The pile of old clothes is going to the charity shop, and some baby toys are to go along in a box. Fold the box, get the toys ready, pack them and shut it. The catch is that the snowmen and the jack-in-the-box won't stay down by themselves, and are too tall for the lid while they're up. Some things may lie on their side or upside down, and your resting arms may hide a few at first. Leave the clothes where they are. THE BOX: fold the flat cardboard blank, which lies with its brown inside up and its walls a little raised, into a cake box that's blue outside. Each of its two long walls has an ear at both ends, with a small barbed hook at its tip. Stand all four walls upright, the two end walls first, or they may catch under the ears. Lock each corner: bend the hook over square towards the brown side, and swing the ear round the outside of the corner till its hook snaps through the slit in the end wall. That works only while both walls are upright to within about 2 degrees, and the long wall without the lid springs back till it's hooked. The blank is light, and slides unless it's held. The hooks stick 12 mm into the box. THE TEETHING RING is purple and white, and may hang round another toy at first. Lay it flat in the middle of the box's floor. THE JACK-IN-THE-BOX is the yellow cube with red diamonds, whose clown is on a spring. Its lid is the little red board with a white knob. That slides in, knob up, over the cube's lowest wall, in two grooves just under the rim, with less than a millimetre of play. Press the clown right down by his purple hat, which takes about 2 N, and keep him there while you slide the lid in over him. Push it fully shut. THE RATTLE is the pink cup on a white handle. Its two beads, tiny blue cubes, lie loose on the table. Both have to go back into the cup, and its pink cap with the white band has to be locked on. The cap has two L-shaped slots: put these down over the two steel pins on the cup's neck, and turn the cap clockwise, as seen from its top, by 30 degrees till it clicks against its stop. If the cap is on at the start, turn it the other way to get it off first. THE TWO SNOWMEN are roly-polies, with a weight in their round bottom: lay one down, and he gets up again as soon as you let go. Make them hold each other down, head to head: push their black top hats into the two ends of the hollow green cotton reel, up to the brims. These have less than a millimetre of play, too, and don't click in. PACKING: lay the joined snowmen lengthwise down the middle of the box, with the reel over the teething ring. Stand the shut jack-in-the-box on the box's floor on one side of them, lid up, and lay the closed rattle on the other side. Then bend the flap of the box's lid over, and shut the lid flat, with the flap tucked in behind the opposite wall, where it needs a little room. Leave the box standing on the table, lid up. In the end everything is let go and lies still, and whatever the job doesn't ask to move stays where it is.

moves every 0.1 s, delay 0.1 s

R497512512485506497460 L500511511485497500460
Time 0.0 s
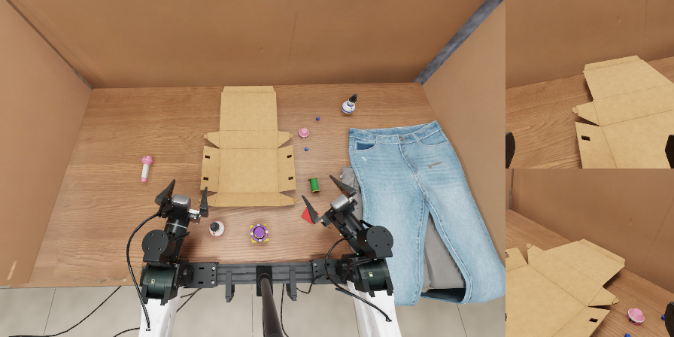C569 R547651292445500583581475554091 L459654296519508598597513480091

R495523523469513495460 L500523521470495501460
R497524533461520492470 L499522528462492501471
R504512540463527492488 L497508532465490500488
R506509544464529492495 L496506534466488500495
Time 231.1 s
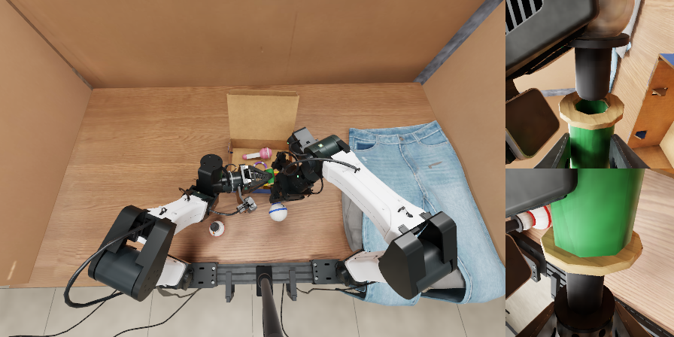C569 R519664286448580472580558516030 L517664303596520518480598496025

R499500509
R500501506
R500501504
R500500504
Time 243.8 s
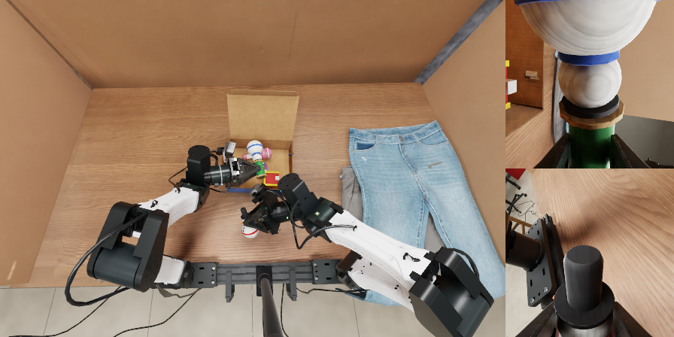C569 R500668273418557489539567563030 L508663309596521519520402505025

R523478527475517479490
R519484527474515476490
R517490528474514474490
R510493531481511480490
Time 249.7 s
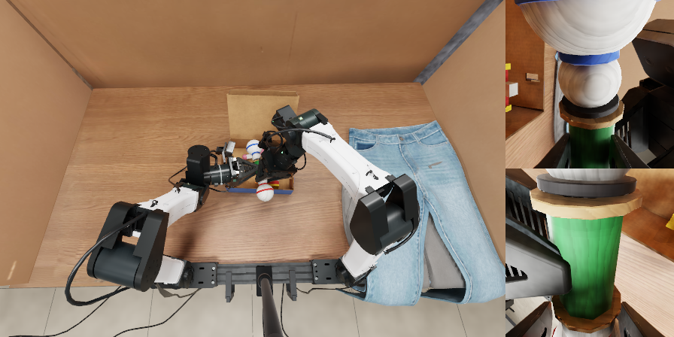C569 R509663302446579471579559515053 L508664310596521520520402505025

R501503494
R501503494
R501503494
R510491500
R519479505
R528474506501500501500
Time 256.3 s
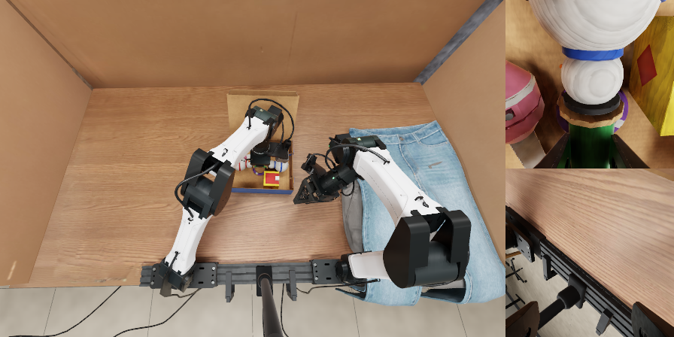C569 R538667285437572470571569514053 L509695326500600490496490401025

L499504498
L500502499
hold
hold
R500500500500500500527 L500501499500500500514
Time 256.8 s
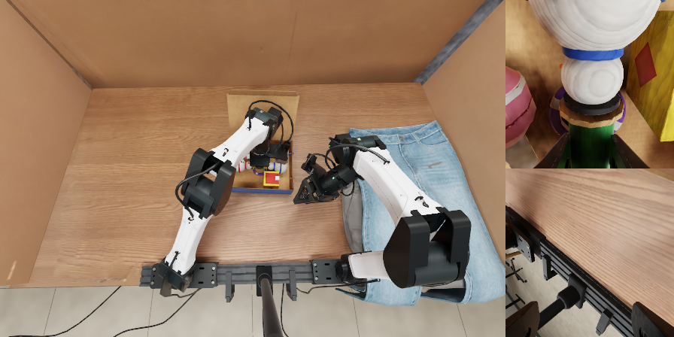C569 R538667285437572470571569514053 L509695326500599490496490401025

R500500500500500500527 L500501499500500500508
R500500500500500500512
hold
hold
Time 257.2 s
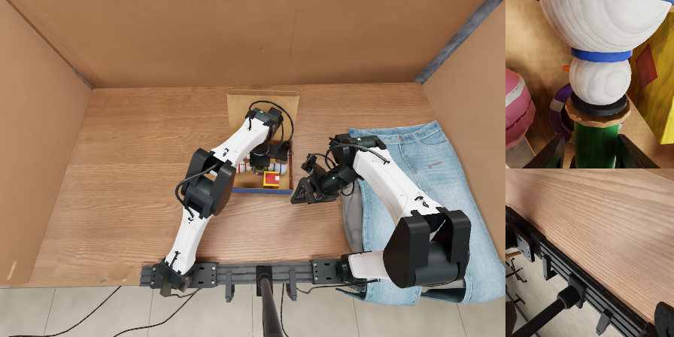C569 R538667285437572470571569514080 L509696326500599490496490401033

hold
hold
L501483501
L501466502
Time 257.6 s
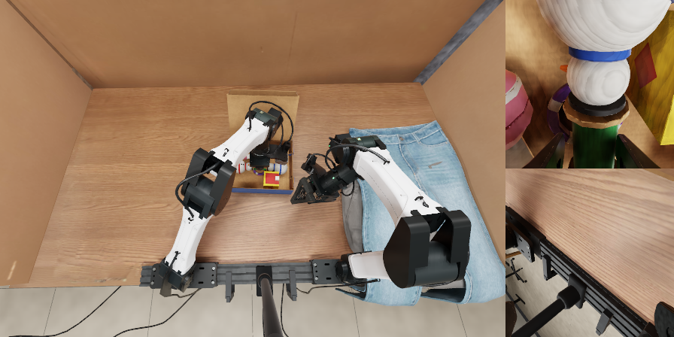C569 R538667285437572470571569514080 L508696325499599489496489401033

L503449506503500499500
L506441511507500497500
L505431512513500495500
L504420512519501494500
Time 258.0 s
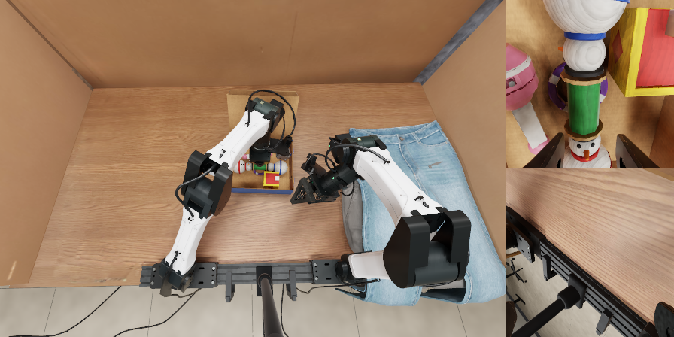C569 R538667285437572470571569514080 L509682325499599489496489401033

L501412519525502493500
L499411527529502493500
R493507502504496486500 L495420539534502492500
R485515503507493471500 L492430547538503493500
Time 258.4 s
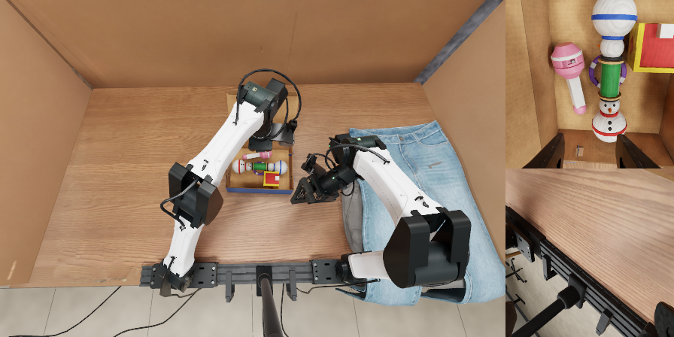C569 R537668285439573471573567516080 L511658333509598516493517402033

R480519504511494460500 L489437554540503494500
R482520510517498455500 L481443555538502496500
R486520516525504455500 L477449558535501497500
R488521519531508456500 L477452557533501498500
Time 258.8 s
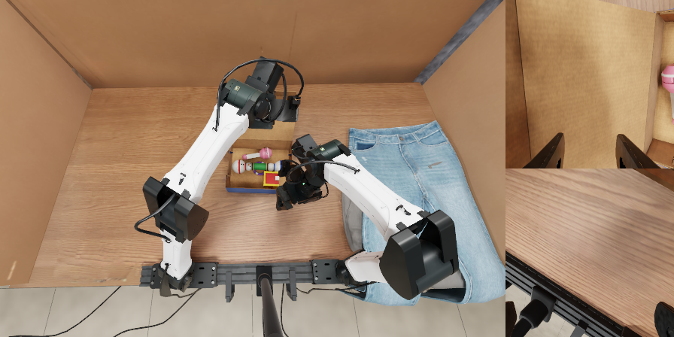C569 R527675283475594478588532535080 L513639353524578558496561421033

R488521522538513463500 L479453557528501499500
R487520525544516470500 L481452556524501499500
R490522522547519478500 L485464550519500499500
R495524519548520482500 L490485543514500500500
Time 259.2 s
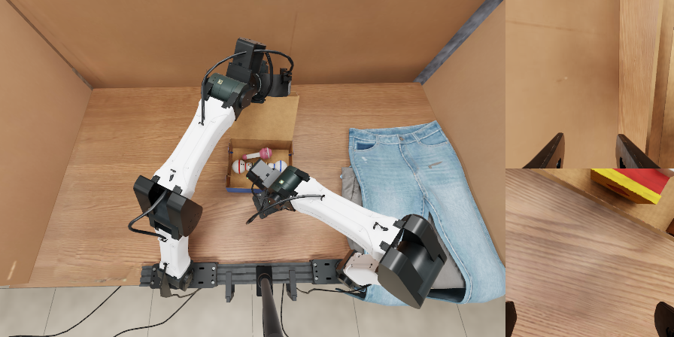C569 R517681287499598520594494534080 L509622372528554579499583444033

R495522519550521490500 L494511526505501501500
R494518520552520496500 L497519517
R494513519551519505500 L496515510
R494510518550517511500 L494514507
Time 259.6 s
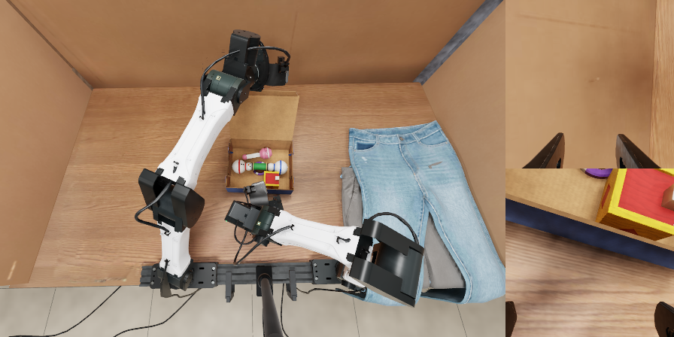C569 R509689290504578562598484514080 L509624377529550582498586448033

R497507517547516514500 L493511506
R499507515545514514500 L493510506
R507506516532511506500 L493509506
R514506516519509496500 L493508506
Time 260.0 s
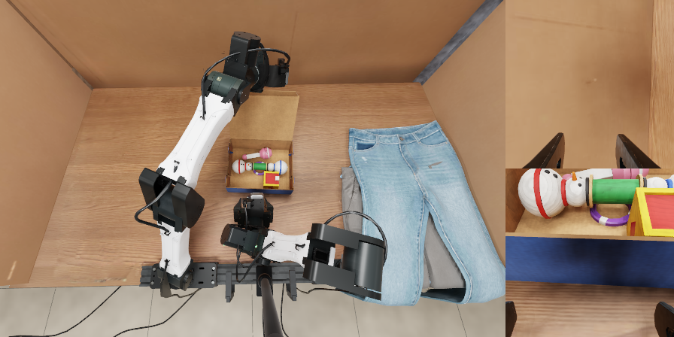C569 R502694294497546589600507500080 L509625377529550581498585448033

R513504516511506492500 L494508506
R510505516507504492500 L498507504
R510505511505503491500 L500505502
R510505506504502491500
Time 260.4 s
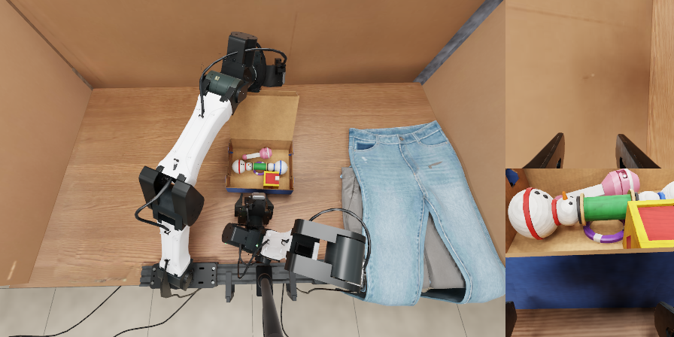C569 R503695299500541591600508496080 L507627378528552581498585447033

R508504503504502493500 L501498500
R509504502503502493500 L500498500
R509505501503502493500 L500498500
R509504501503502493500
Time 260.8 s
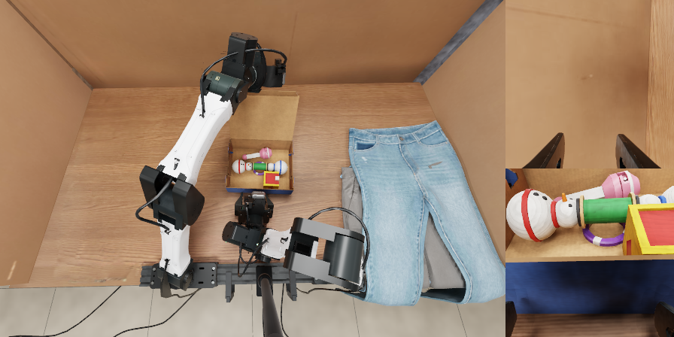C569 R504695299500540592600506497080 L508627378528552581498585447033

R508503501503502495500
R505500501502502497500
R502500501
hold
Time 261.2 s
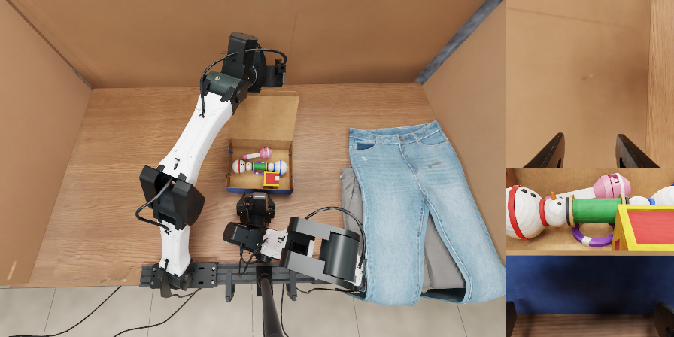C569 R506695299504538593600501495080 L508627378528552581498585447033

hold
hold
R498499500
R497499501
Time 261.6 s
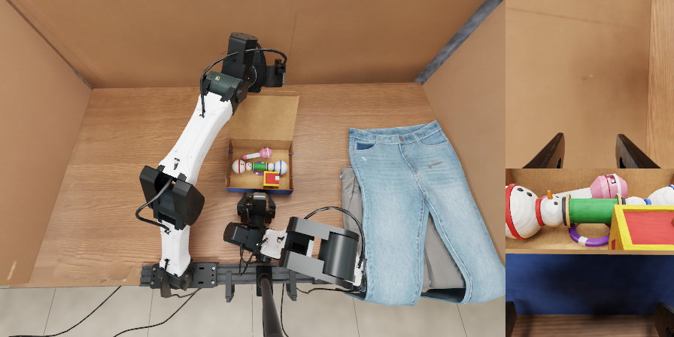C569 R506696299505537593600500495080 L508627378528552581498585447033

R497499501
R497499501
R497499501
R497499500
R497499500
hold
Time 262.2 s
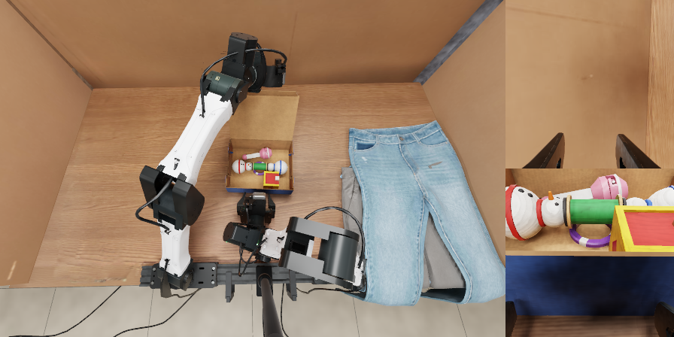C569 R506695299505537593600501495080 L508627378528552581498585447033

hold
hold
hold
L500499500500500500540
L500499500500500500540
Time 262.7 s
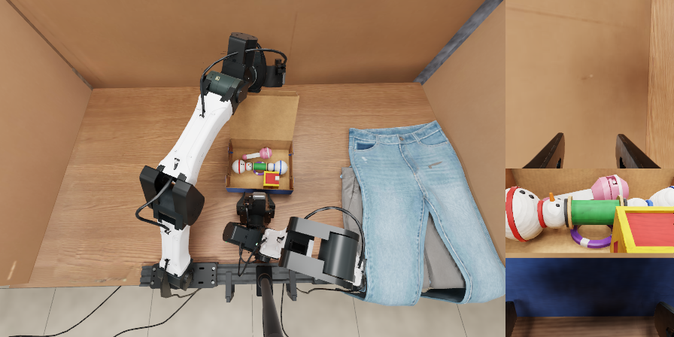C569 R506695299505537593600501495080 L508627378528552581498585447054

L500499500500500500532
L500499500500500500514
L500499500500500500506
hold
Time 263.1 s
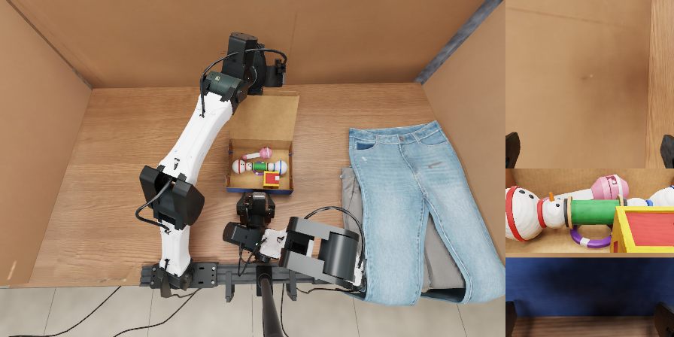C569 R506695299505537593600501495080 L508627378528552581498585447085

hold
hold
L501505500
L501511500
L500514495501500500500
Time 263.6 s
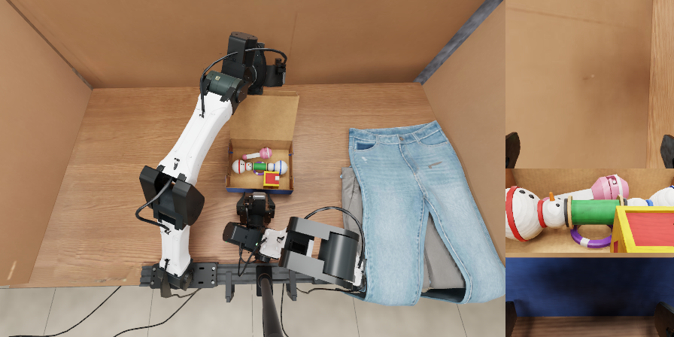C569 R506695299505537593600501495080 L508626379529549582498586449085

L499519489501500501500
L498511481503500501500
L497503475505500501500
L498505476508499501500
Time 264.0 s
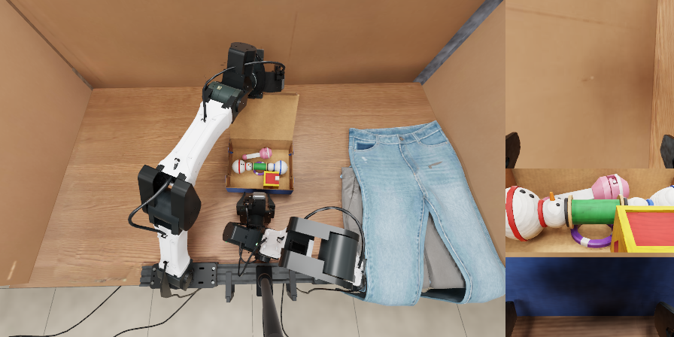C569 R505695299504538593600501495080 L507630378530544584499589454085

L497508478509499502500
L499511479506499503500
L499512481506498503500
L499511483508498502500
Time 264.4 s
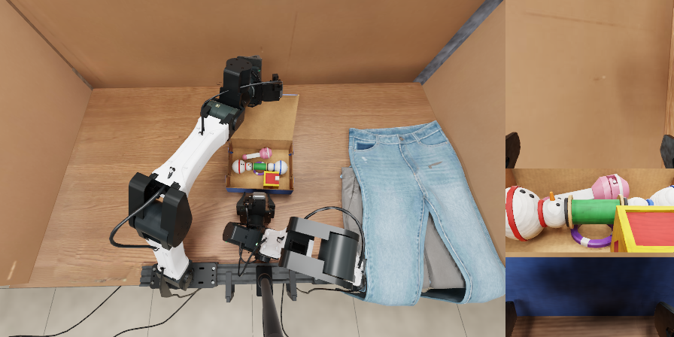C569 R505695299504538593600501495080 L507630374531532590501594466085

L499513483508498502500
L499516483507498503500
L500517484507498503500
L500518486503499503500
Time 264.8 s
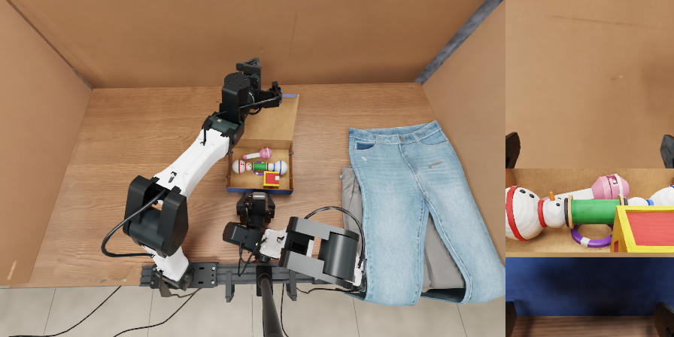C569 R505695299504538593600501495080 L506629372530518594502598481085

L500518488499499504500
L500514490497499503500
L500509491
L499508491
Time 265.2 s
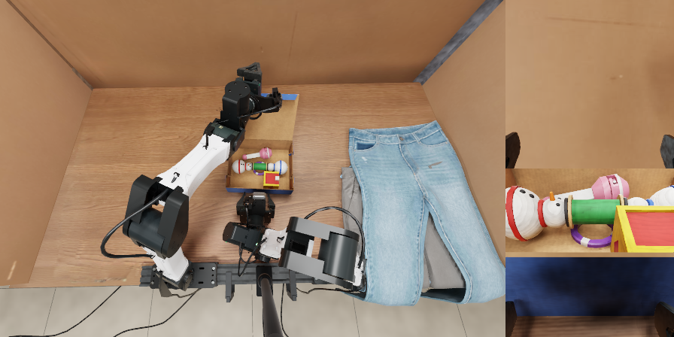C569 R505695299504538593600501495080 L507631371530518594500598481085

L499508491
L500505493
L500501496
L500500497
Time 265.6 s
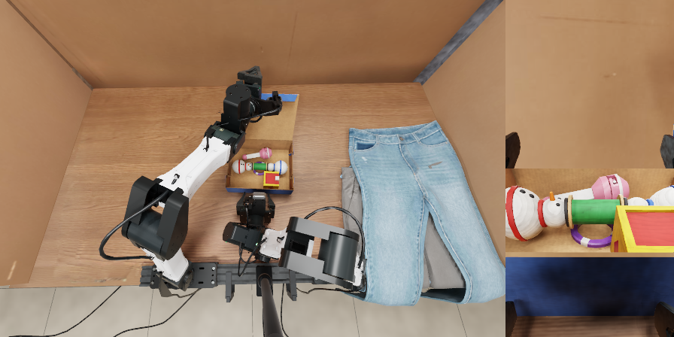C569 R505695299504538593600501495080 L506633369529519594499598480085

hold
hold
hold
hold
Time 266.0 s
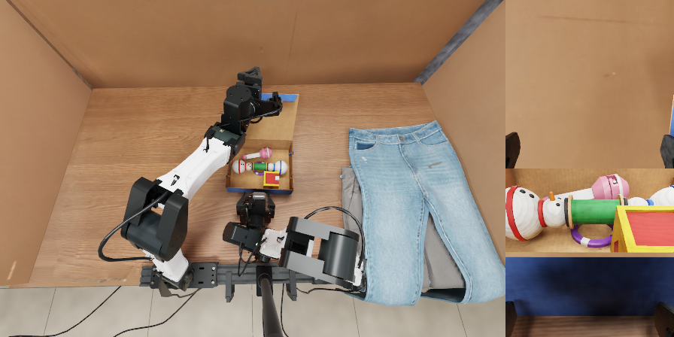C569 R505695299504538593600501495080 L506633369529520594499598480085

L500498500
L500496501
L500493501
L501491502
L501489496497500499500
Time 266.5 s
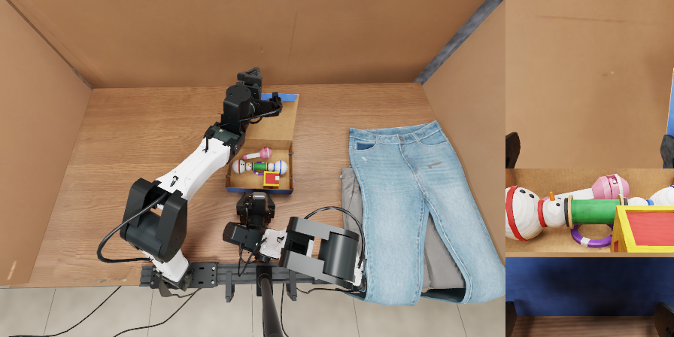C569 R505695299504538593600501495080 L506633368528521594498598479085

L500486491494500499500
L501485480487500499500
L501482473482500498500
L503493485477499496500
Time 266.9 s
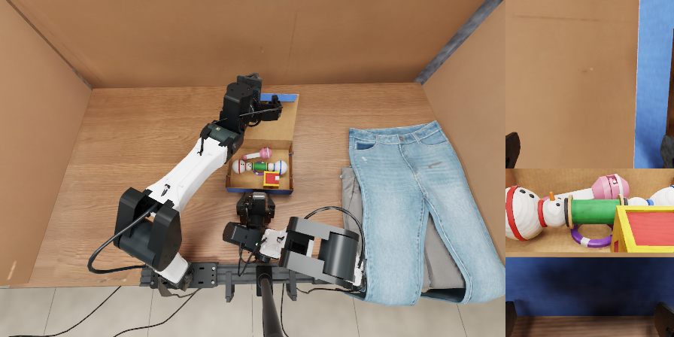C569 R505695299504538593600501495080 L505638360526544586492590457085

L504496502477498493500
L506507518475498492500
L510532525469500493500
L506543527469499494500
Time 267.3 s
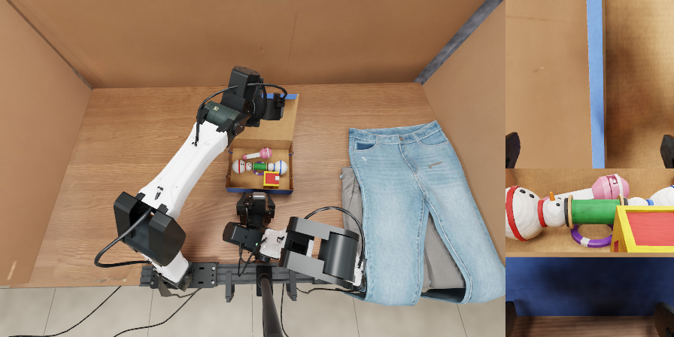C569 R505695299504538593600501495080 L505640357523571567491570429085

L505538527473499493500
L507521522483499492500
L508511520491500492500
L506504515496500493500
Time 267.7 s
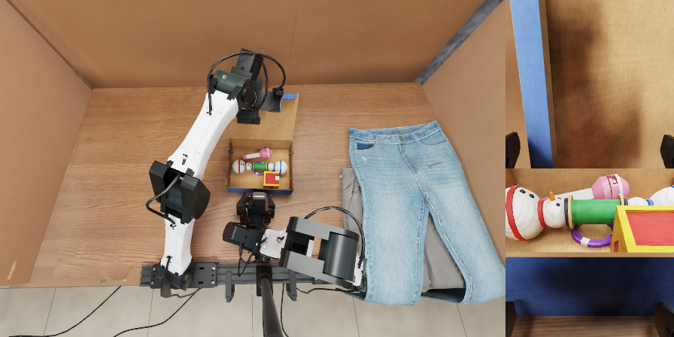C569 R505695299504538593600501495080 L505651361522586546493548413085

L504502513499500494500
L502504511499499495500
L500505510499499495500
L500506510499499496500
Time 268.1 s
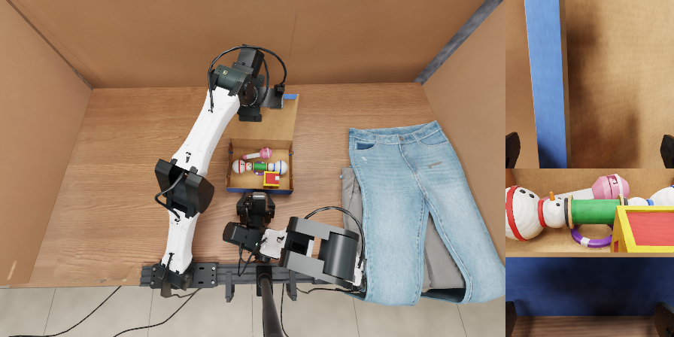C569 R505695299504538593600501495080 L507650362524586545493548412085

L499507510499499496500
L499506509499499497500
L501503505
L502499502
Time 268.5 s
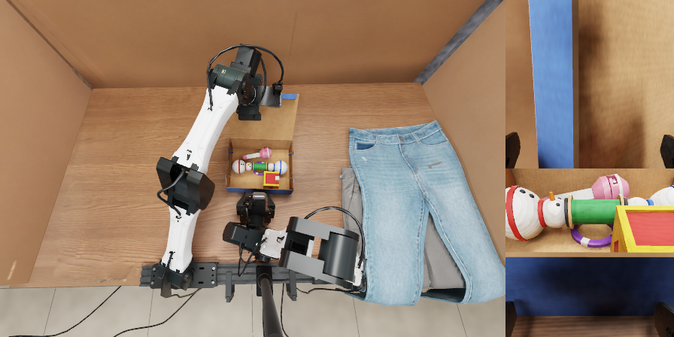C569 R505695299504538593600501495080 L506653364526586544496547412085

L502498500
L501498500
hold
hold
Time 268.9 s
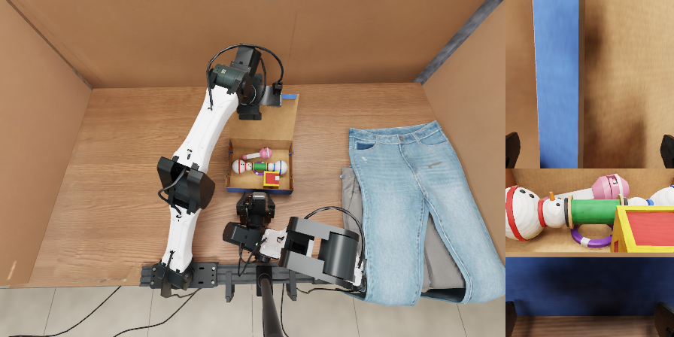C569 R505695299504538593600501495080 L506652364527586544496546411085

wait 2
L501506493496500500500
L502513487492500500500
L502515485491501500500
L503514487492501500500
L503513491494501501500
L503511493495501501500
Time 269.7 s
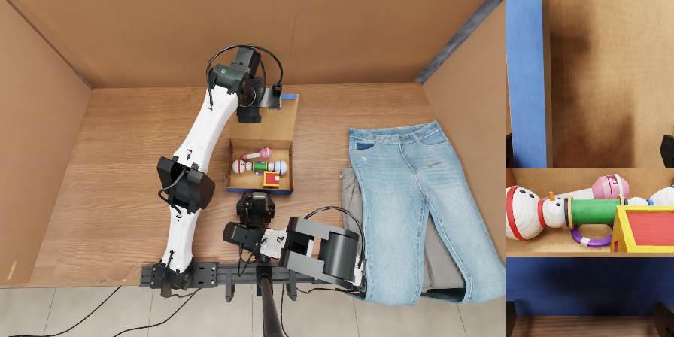C569 R505695299504538593600501495080 L506654361527589538496540409085

L503505481495501501500
L502497468494500500500
L500494469495500500500
L501483462496501499500
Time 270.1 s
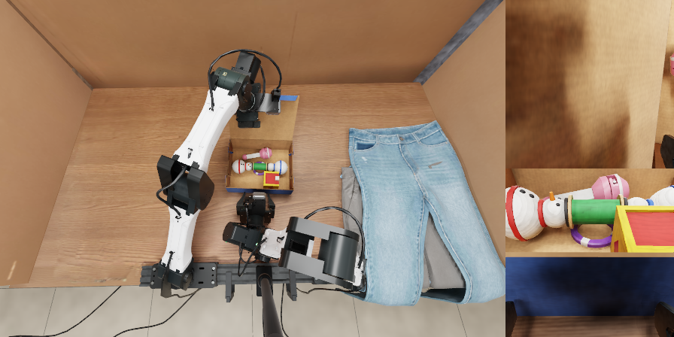C569 R505695299504538593600501495080 L505658356525591533497535406085

L503482455496501499500
L503484461496501499500
L503487459496501499500
L501491454495501500500
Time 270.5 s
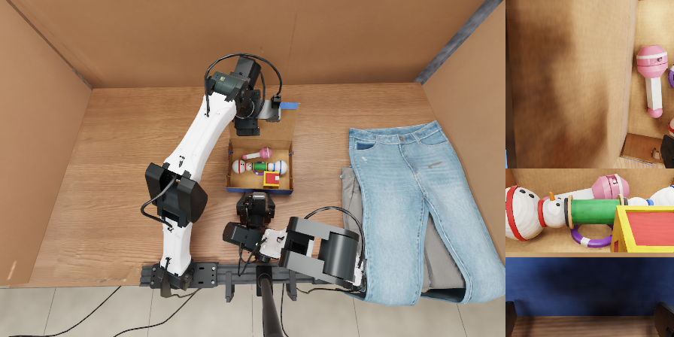C569 R505695299504538593600501495080 L504654347525592530497531405085

L501492460496501500500
L499494459496501499500
L496498454495501499500
L497497460495501499500
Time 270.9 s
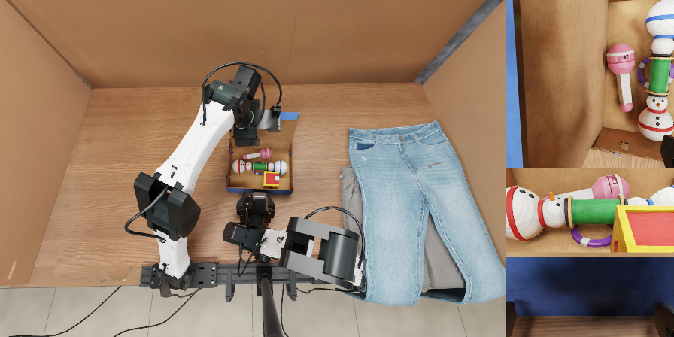C569 R505695299504538593600501495080 L503654336524594525496527404085

L498500461495501499500
L499503461495501499500
L499503460494501500500
L500504463494501500500
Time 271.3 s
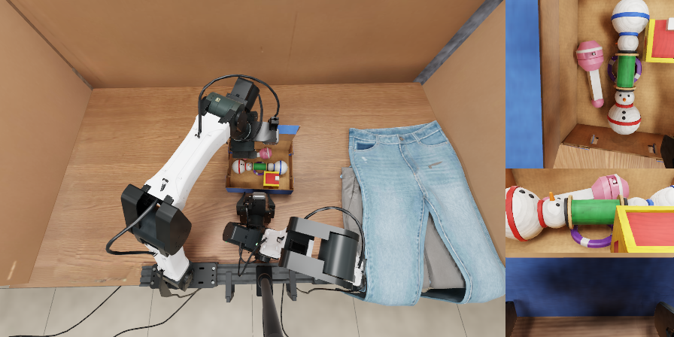C569 R505695299504538593600501495080 L502655327525595521497523403085

L501505467494501499500
L501506468495502499500
L501506472495502499500
L501506473495502500500
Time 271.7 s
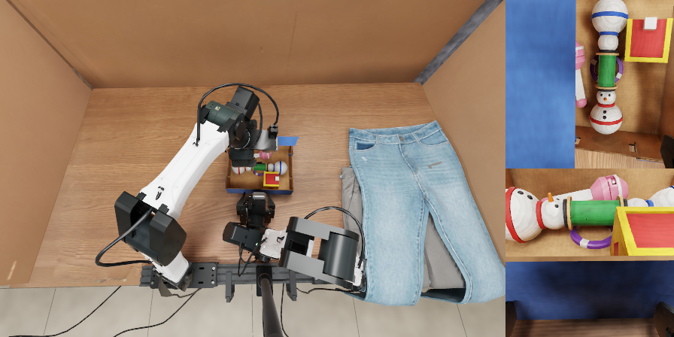C569 R505695299504538593600501495080 L502657322525595518497520402085

L502505475495502500500
L502505476496501500500
L502506476496502499500
L502506475495502499500
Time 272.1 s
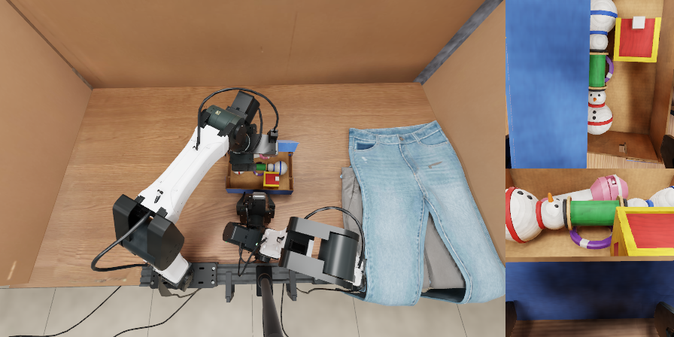C569 R505695299504538593600501495080 L502658319525595517498518402085

L502505477495502500500
L502503480496502500500
L502503481496502500500
L502503481496502500500
